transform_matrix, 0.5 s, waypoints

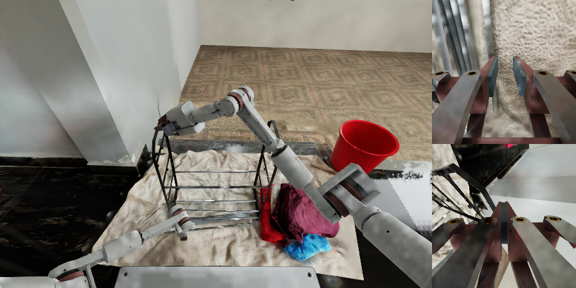R 642 197 598, 43 70 -57, 29 49 82, 0. L 512 156 26, 11 1 -99, -99 -10 -11, 21. Base. Camera 113 1 1051, 71 0 -71, 0 -100 0
right matrix: -0.855 0.290 0.430 0.642 0.518 0.488 0.702 0.197 -0.006 0.823 -0.568 0.598; gripper: 0.000
left matrix: 0.101 -0.988 0.114 0.512 -0.995 -0.100 0.015 0.156 -0.003 -0.115 -0.993 0.026; gripper: 0.021
base: 0.000 0.000 0.000

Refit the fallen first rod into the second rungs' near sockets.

right matrix: -0.856 0.290 0.428 0.642 0.517 0.492 0.700 0.197 -0.008 0.821 -0.571 0.598
left matrix: 0.099 -0.988 0.119 0.513 -0.995 -0.098 0.017 0.161 -0.005 -0.120 -0.993 0.037; gripper: 0.026
